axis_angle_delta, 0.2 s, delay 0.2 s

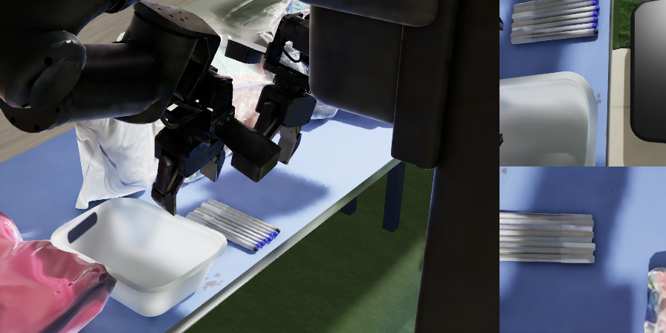R 154 4 101, 13 34 -93, 2 -94 -34, 79. L 155 184 135, 24 -18 -96, 3 98 -17, 79. Camera -499 881 724, 53 -68 -50, -79 -62 0

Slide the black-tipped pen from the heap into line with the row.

done
